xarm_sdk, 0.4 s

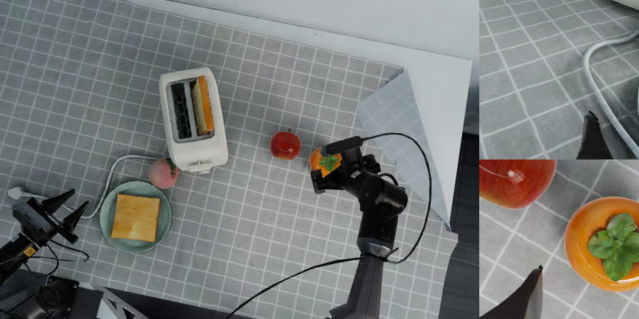R 457 -307 107, 26 17 -95, 48 -88 -2, 97. L 251 285 77, 80 -42 -43, -46 -89 1, 39. Camera 348 -94 922, 10 2 -99, 21 -98 1
right.set_servo_cartesian([457.3, -306.8, 106.6, -178.6, -17.9, 28.4])
right.set_gripper_position(824)
left.set_servo_cartesian([251.1, 285.3, 76.8, 178.9, -64.5, -26.4])
left.set_gripper_position(329)

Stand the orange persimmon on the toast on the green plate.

right.set_servo_cartesian([457.6, -314.5, 106.5, -179.2, -17.2, 29.1])
right.set_gripper_position(829)
left.set_servo_cartesian([251.0, 285.2, 76.7, 179.0, -64.4, -26.5])
left.set_gripper_position(338)
